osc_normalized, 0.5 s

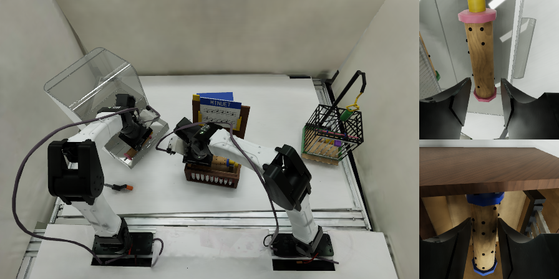R 292 26 83, 21 17 -96, 97 -14 19, 34. L 366 312 66, 26 -4 -96, -58 -80 -12, 40. Camera -80 2 882, 50 1 -87, 1 -100 -1

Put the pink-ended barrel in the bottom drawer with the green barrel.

[0.002, -0.006, 0.002, 0.000, 0.000, 0.000, 1.00, 0.012, -0.001, 0.017, 0.000, -0.010, 0.000, 0.09]
